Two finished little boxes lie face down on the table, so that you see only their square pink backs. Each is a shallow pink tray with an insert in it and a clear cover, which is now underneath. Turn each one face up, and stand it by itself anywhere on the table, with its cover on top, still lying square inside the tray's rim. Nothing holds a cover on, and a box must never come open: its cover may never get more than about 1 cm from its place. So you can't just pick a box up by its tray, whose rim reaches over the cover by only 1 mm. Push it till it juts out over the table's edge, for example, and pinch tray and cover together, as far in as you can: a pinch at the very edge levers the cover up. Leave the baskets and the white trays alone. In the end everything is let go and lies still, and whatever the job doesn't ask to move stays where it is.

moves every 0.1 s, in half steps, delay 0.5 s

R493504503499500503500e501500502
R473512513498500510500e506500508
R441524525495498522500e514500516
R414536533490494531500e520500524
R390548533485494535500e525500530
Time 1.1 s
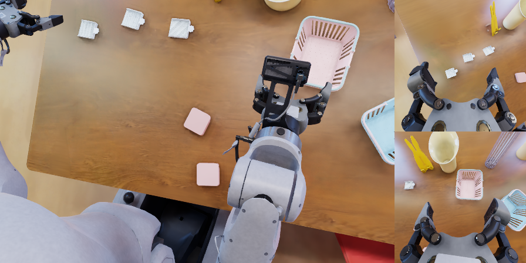C575 R505661285521559578597500475121e467653168 L367657340550559564580497440121e337649227

R370558525479494540500e528498533
R355566510471492542500e532496536
R355570492463492539500e534496540
R357572471457492535500e534494540
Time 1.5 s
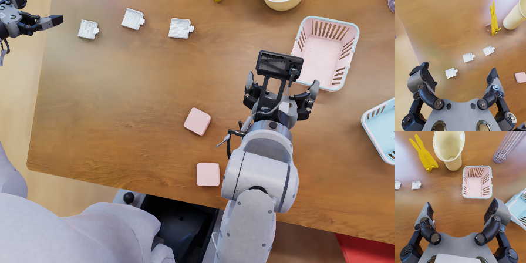C575 R497664288514563576596510475121e468653170 L367657340550559564580497440121e337649227

R369570455455494532500e532492536
R387566442454494525500e530490532
R408558434456496518500e527490529
R430546440462498513500e522492525
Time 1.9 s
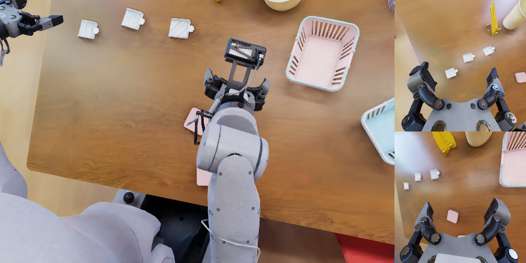C575 R474675292494574567591532474121e473653175 L367657340550559564580497440121e337649227

R453534451471498509500e517492518
R475520470482500504500e512496512
R492508488494500501500e505498506
hold
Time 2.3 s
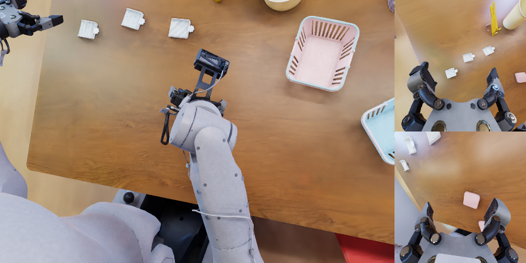C575 R445691281470588537582543462121e479652183 L367657340550559564580497440121e337649227

hold
hold
hold
R478514515497500497460
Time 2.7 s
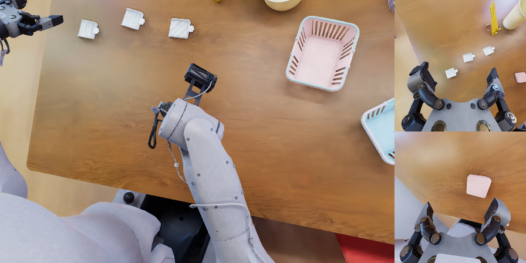C575 R436697273465591521579541455121e482650186 L367657340550559564580497440121e337649227

R454526530495500494460
R443526535497498495461
R443530535498498496480
R447540533497500495491
R462528522
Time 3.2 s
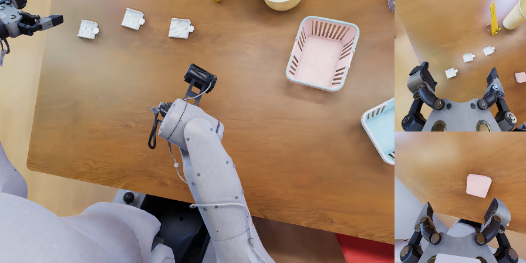C575 R436697273465592520580540455115e482650187 L367657340550559564580497440121e337649227

R482526508
R499532503
R516528488
R530516479
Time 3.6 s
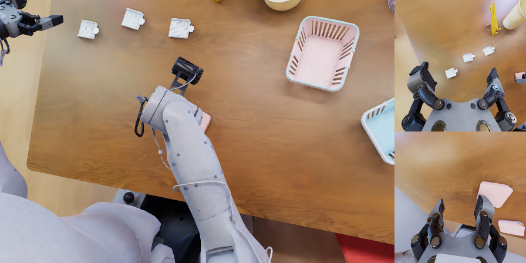C575 R427704279469593518581536454071e475651194 L367657340550559564580497440121e337649227

R552506474497504499500
R562502467
R567502463500506500500
R570502461500506500500e528500445
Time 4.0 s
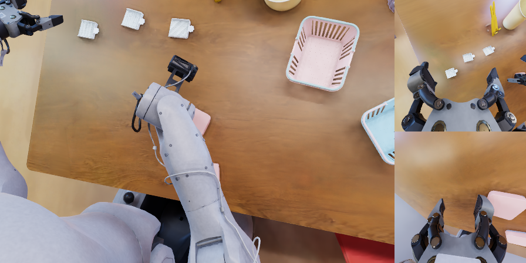C575 R424710281470594518582535454070e471651196 L367657340550559564580497440121e337649227

R543504474
R543502474499506498500
R551500468
R544502475
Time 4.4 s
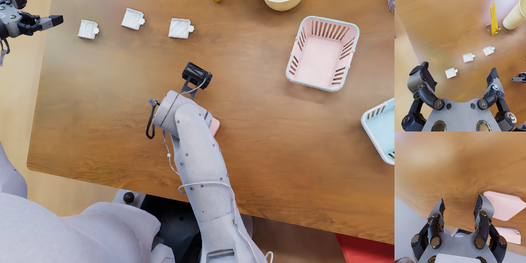C575 R433711276470594518581534453070e476652190 L367657340550559564580497440121e337649227

R545502473498506501500
R551500468498508501500
R543504474
R542502472500504500500
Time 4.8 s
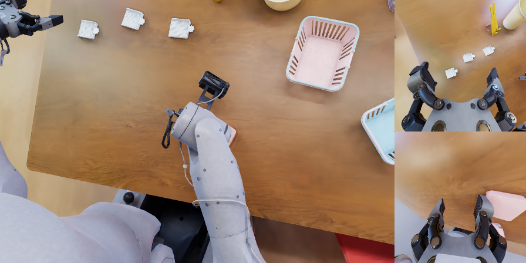C575 R443711270471594519580534450070e480651183 L367657340550559564580497440121e337649227

R551500468501506502500
R546502475499506498500
R542502472499506498500e525484469
R550500466500508500500e529480458
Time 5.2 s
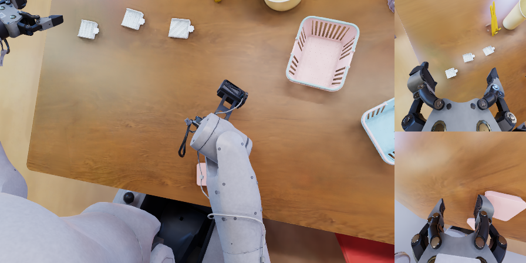C575 R453711265472594519578534447070e484650176 L367657340550559564580497440121e337649227

R546504470499506498500
R543502469499506498500
R549500464500508500500
R542502472499508498500
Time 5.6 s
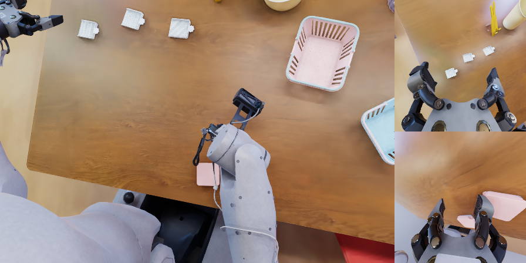C575 R461711260472594521576535444070e487648169 L367657340550559564580497440121e337649227

R540502468497508499500
R549500462500508500500
R542502472499506498500
R538504467497508499500
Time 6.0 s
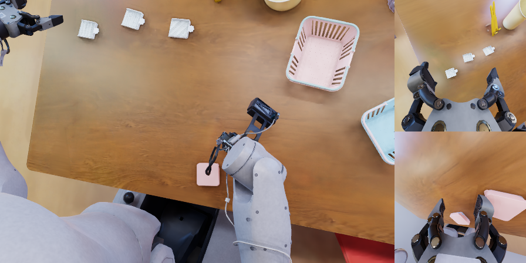C575 R469711255473594522573535441070e491645163 L367657340550559564580497440121e337649227

R546500461500510500500
R539502469500508500500e512480468
R539502465500508500500e512478468
R550502455499508498500
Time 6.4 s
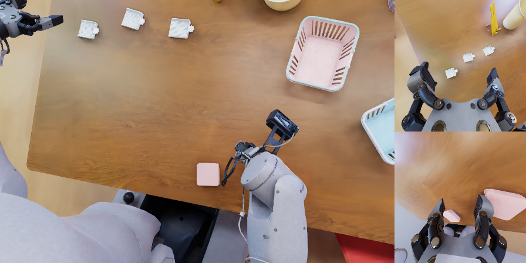C575 R478711249475594523570534437070e493642156 L367657340550559564580497440121e337649227

R539502465497506499500
R535502466497508499500
R544500458500510500500
R534502464500508500500
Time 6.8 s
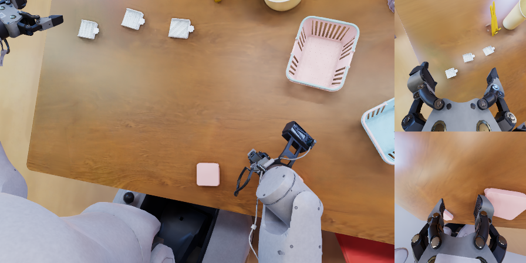C575 R485711243476594525566535434070e494639150 L367657340550559564580497440121e337649227

R531502466497508499500
R532502465498508501500
R536502464500508500500
R522502477
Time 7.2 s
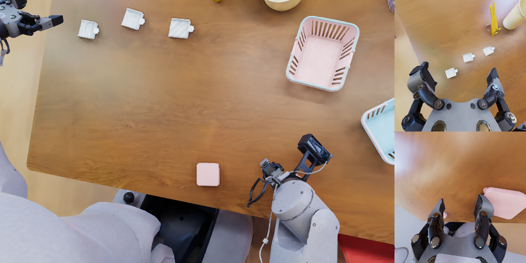C575 R493711236477594526563535430070e494636145 L367657340550559564580497440121e337649227

R515502480497504499500
R513502481500504500500
R515502480
R514502483498504501500
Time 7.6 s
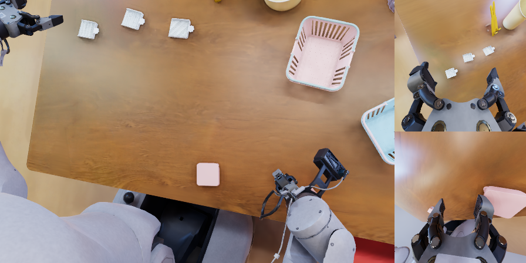C575 R499711231478594527559535427070e494633140 L367657340550559564580497440121e337649227

R511502486
R509500487500504500500
R509500485
R509502487
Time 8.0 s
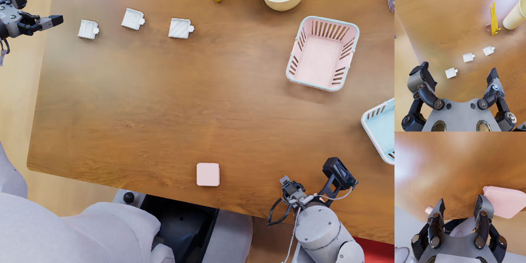C575 R504711226480594528557534426070e493631137 L367657340550559564580497440121e337649227

R507502490
R504502494
hold
hold
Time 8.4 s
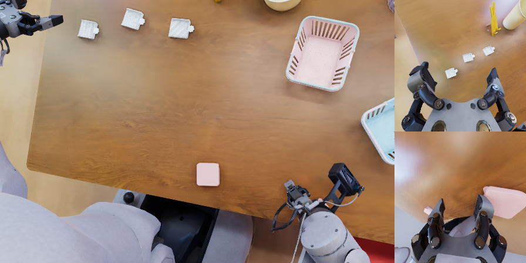C575 R506711224480594528556534424070e492630136 L367657340550559564580497440121e337649227

hold
R505500491
R510500484
R514500478
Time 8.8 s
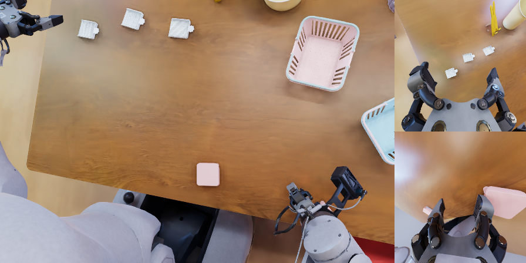C575 R507711222480594528556534424070e492630135 L367657340550559564580497440121e337649227

R514500478
R513502481
R511502482
R509500485
R508500488
R495472498
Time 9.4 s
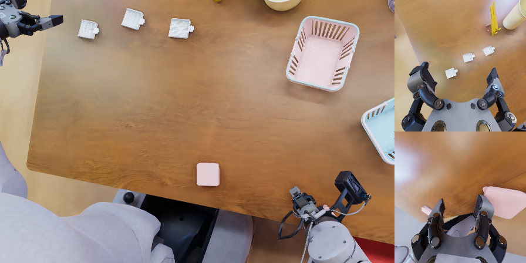C575 R509711220480594529555535424070e491629133 L367657340550559564580497440121e337649227

R485444505498496501500
R459448517500484500500
R443466520500476500500
R450484512501482502500
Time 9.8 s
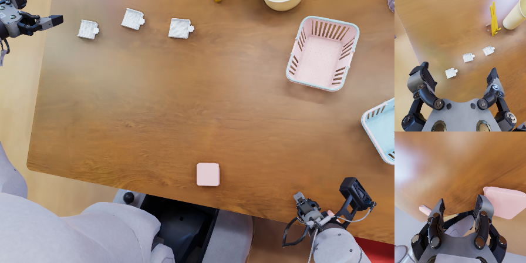C575 R511711217480594528555535424070e491627132 L367657340550559564580497440121e337649227

R450492512501482502500
R439496515501476502500
R431494518501474502500e528492513
R434494519501474502500e533492518
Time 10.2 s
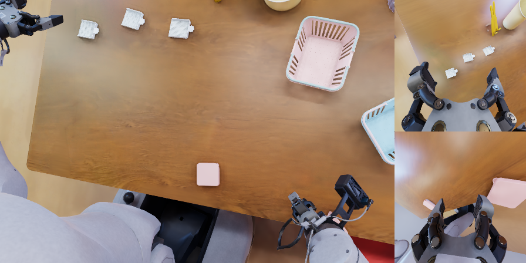C575 R508704218479594527558534426070e492625130 L367657340550559564580497440121e337649227

R431494518501472502500
R436494519503474501500
R434494519503474501500
R430494521501472502500
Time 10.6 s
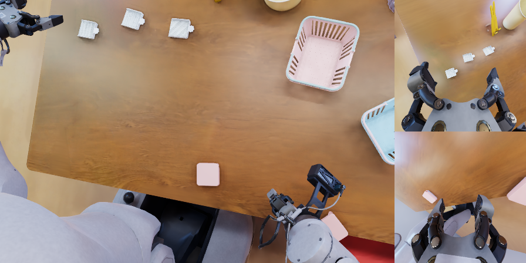C575 R497702220474593524567535435070e494624131 L367657340550559564580497440121e337649227

R434492519501474502500
R435492521503474501500e526510543
R430494521503472501500e527514549
R437494520502472499500
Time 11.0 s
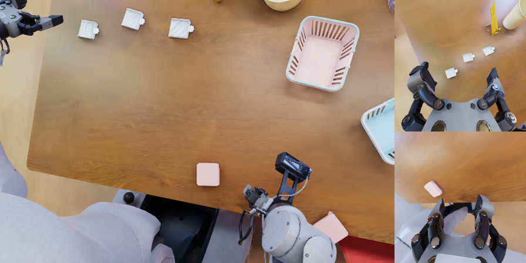C575 R482701224468593519578537450070e500624136 L367657340550559564580497440121e337649227

R437492520503474501500
R434492524503474503500
R436492523502476504500e511522557
R459494517501486502500e518506544
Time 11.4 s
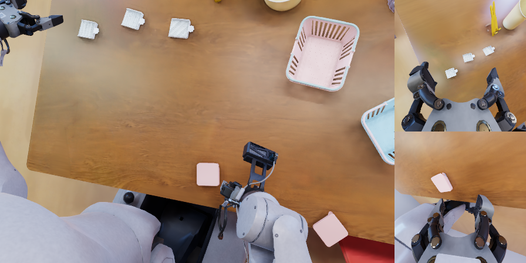C575 R468700227464592513585539465070e503627143 L367657340550559564580497440121e337649227

R473496513502488499500
R474498510502488499500
R469496510502488499500
R474498510500490500500e513500534
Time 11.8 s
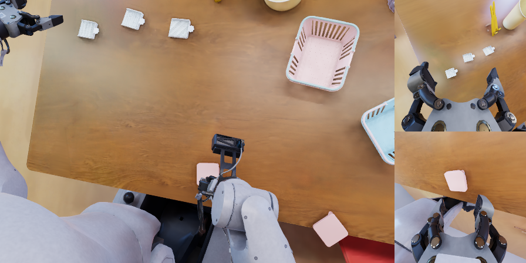C575 R457699230462592508590539480070e504632151 L367657340550559564580497440121e337649227

R477498508501492502500e518494534
R491498509502492499500
R491498504502494499500
R487498506500494500500
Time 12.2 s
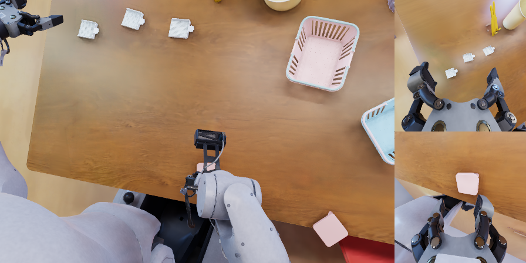C575 R449699232460592504591540489070e506634158 L367657340550559564580497440121e337649227

R485500505e512496525
R487498506502496499500e514492526
hold
hold
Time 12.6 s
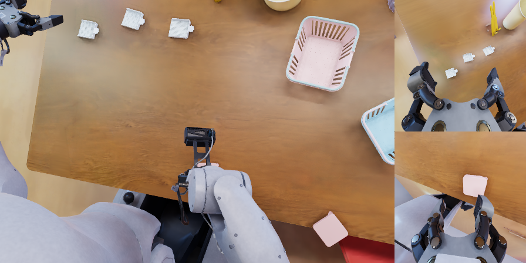C575 R445698233459591502591541495070e508634163 L367657340550559564580497440121e337649227

hold
hold
R472512502500498496500
R445524501499498494500
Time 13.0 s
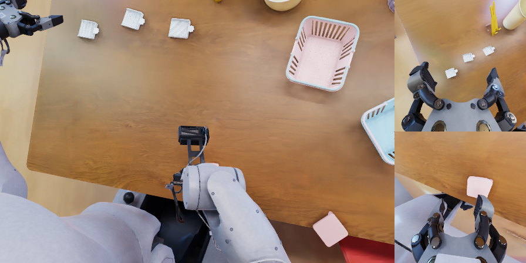C575 R442698234459591501591541498070e509634167 L367657340550559564580497440121e337649227

R431522499498498496500
R436530501498498496500
R436538501500498496500e468526537
R460542499e480516524
R489540501
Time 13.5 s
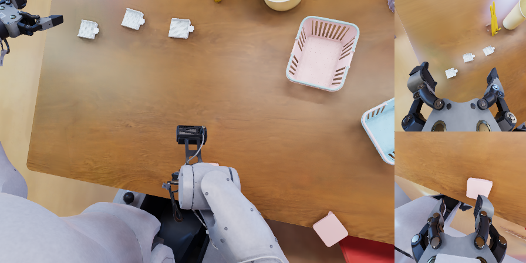C575 R440700235462593501593538498070e508635169 L367657340550559564580497440121e337649227

R516526501499504498500
R523512498497506499500
R537504505498516501500
R546502510500524500500
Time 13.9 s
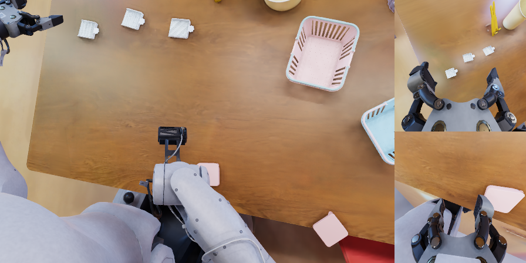C575 R428707235465594501594535499070e501641174 L367657340550559564580497440121e337649227

R559502508499532498500
R564502506498536501500
R572502502498538501500
R573504497497538499500
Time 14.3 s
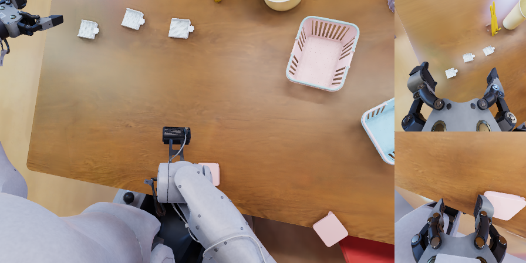C575 R431711235466594502594534496070e501641174 L367657340550559564580497440121e337649227

R573504491499538498500
R573502486500538500500e491482432
R573502477498538501500e485482430
R571504472498540501500
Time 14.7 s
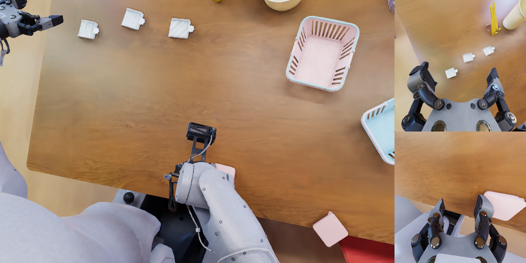C575 R442711238467594510590535475070e504638166 L367657340550559564580497440121e337649227

R563504469498536501500
R552502469496528502500
R543502474497522499500
R526502484499514498500
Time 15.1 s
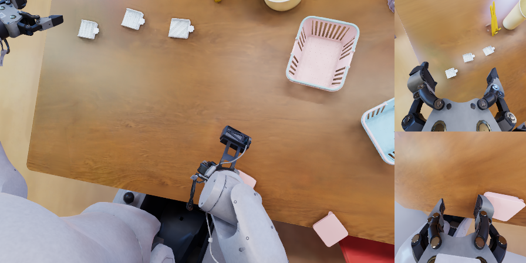C575 R457711238471594519580534452070e504634155 L367657340550559564580497440121e337649227

R515502484498512501500e480498476
R516500486499512503500e478500475
R517502485499512503500
R514502487498510501500
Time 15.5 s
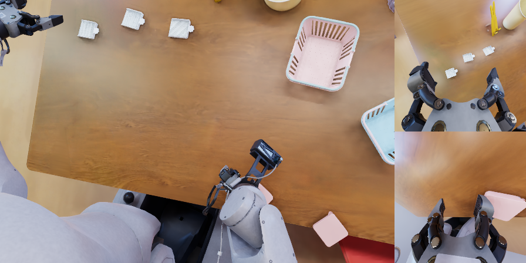C575 R469711233476594525567534435070e501630144 L367657340550559564580497440121e337649227

R510500489500508500500
R509500491501508502500
R508500490501508502500
R511502491500508500500
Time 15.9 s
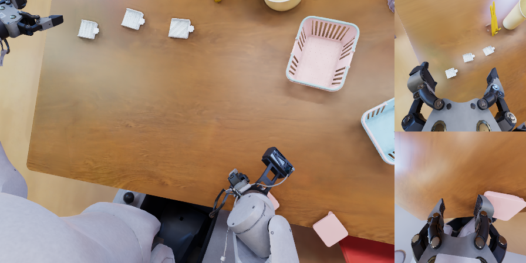C575 R473711231478594526561534429070e499629140 L367657340550559564580497440121e337649227

R506502493498506501500
R503500497
Re489504496
Re489504496
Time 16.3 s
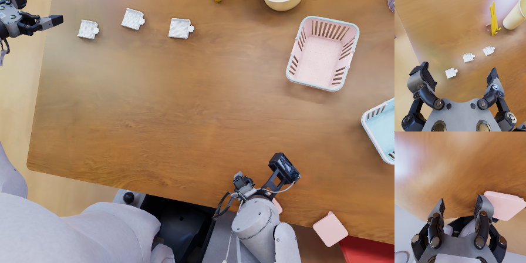C575 R476711229480594528557534426070e497628137 L367657340550559564580497440121e337649227

hold
hold
hold
hold
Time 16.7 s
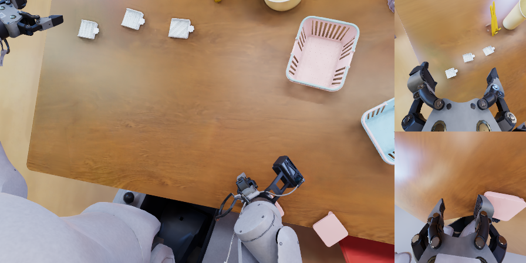C575 R477711228481594528555534424070e496628136 L367657340550559564580497440121e337649227

hold
R505500491
R511500482
R513500476
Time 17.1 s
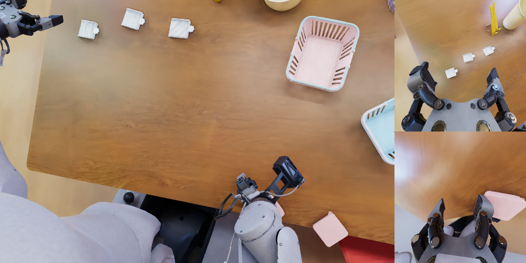C575 R477711228480594528555534423070e495628135 L367657340550559564580497440121e337649227

R516500477
R514500483
R511500486
R504472494502502499500
R498442501503502501500
R501448493512510503500
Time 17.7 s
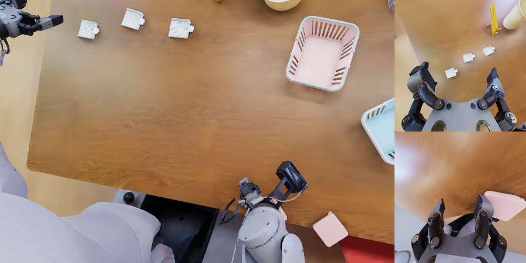C575 R479711225480594528555534423070e494626133 L367657340550559564580497440121e337649227

R509468481520516504500e428474439
R508488461520524506500e398470431
R509494458523528507500
R511500453524530509500
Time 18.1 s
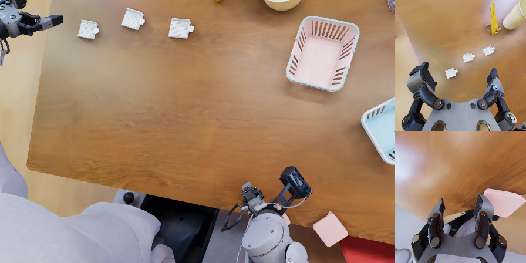C575 R481709223481594528554534423070e494624131 L367657340550559564580497440121e337649227

R514502454524530509500
R516502453523530507494
R514502454523530507494
R514502454524530509495
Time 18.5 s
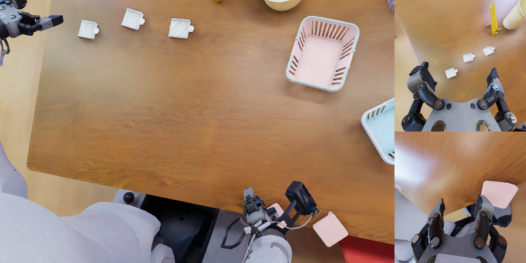C575 R482701220482588545545548424070e481618120 L367657340550559564580497440121e337649227

R514502454524530509500
R517502455523530507500
R515502456523528507500
R515504460521526508500
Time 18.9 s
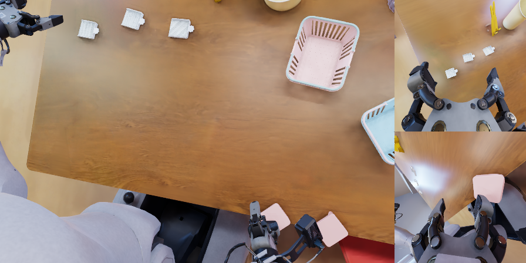C575 R484700214486577562530563428068e465611113 L367657340550559564580497440121e337649227

R513504466518522505500
R509502472515518504500e465508510
R506502484508510503500e476508509
R507502490508510503495
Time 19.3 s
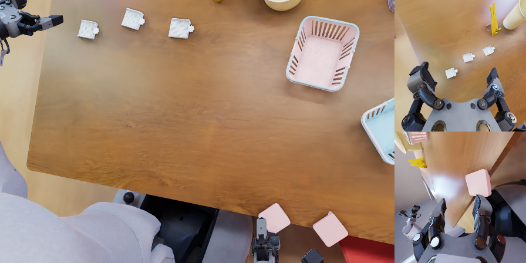C575 R487698206498561579511579439063e451607111 L367657340550559564580497440121e337649227

R507498492510510502495
R505502487508510503500
R503500488510510502500
R505500487511510504500
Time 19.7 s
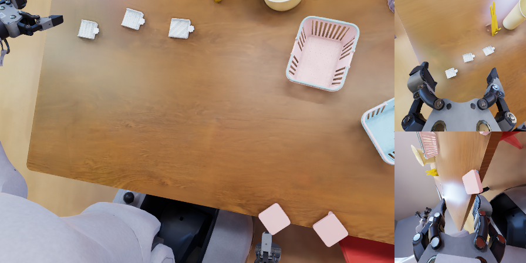C575 R489699200507551586500586448063e445607113 L367657340550559564580497440121e337649227

R502502490508508503500
hold
hold
hold
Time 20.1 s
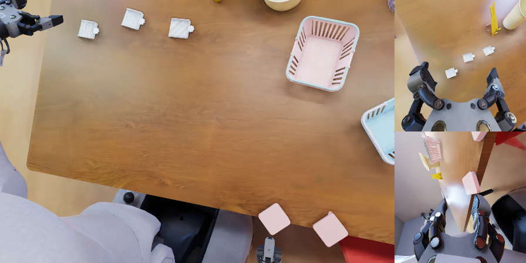C575 R490698197512546588496589454059e442608114 L367657340550559564580497440121e337649227

hold
hold
hold
hold
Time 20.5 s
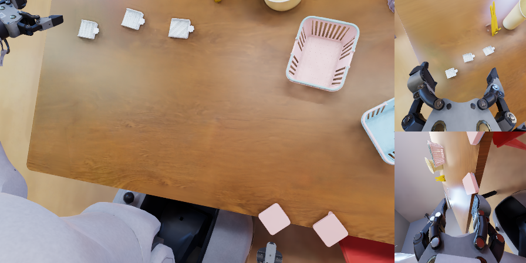C575 R491698195515542589493591458059e441608114 L367657340550559564580497440121e337649227

R498526496516500497500
R498550492531500495500
R500568491531500497500
R503562501531500497500
R507544519519500498500e515574552
R508528536508498498500e492552545
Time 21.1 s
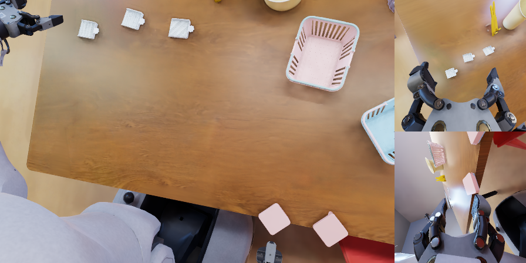C575 R491698196515540591494592461059e442610115 L367657340550559564580497440121e337649227

R515508542
R512504541
R510500535500502500495
R507498530500502500495e479514521
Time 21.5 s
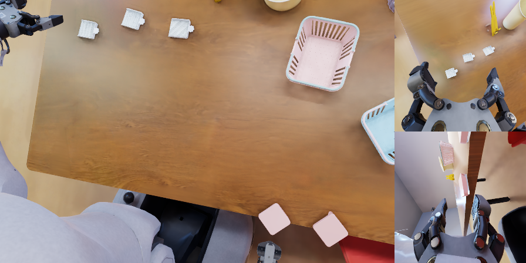C575 R490709195516518597497598482059e448625122 L367657340550559564580497440121e337649227

R505498515500500500492e481510515
R505496506501502497492
R504498500499500498492
R503498501500500500492
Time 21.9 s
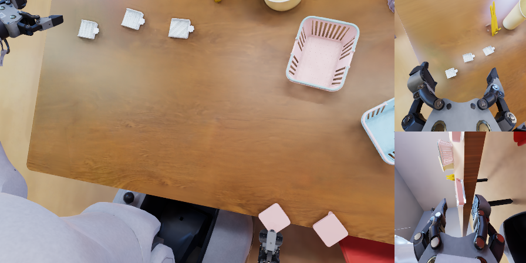C575 R491711201515516598497599484059e447632128 L367657340550559564580497440121e337649227

R504500498500500500492
R504500498500500500492
R502500499500500500492
R502500499500500500492
